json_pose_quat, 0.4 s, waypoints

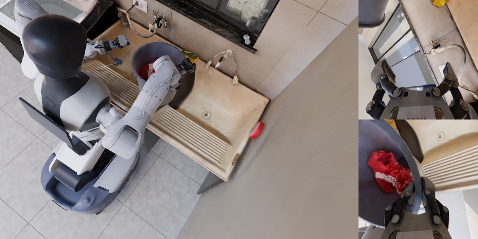R 328 -359 513, 48 4 -88, -33 -92 -22, 8. L 451 51 458, 76 -64 13, 46 39 -80, 126. Camera -228 -641 1353, 42 16 -89, 55 -83 11
{"right": {"position": [0.328, -0.359, 0.513], "rotation": [0.070, -0.950, 0.192, -0.236], "gripper": 0.008}, "left": {"position": [0.451, 0.051, 0.458], "rotation": [0.513, -0.077, 0.656, -0.548], "gripper": 0.126}}

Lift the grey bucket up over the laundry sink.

{"right": {"position": [0.329, -0.367, 0.513], "rotation": [0.065, -0.950, 0.190, -0.241], "gripper": 0.000}, "left": {"position": [0.443, 0.043, 0.457], "rotation": [0.519, -0.038, 0.657, -0.545], "gripper": 0.116}}
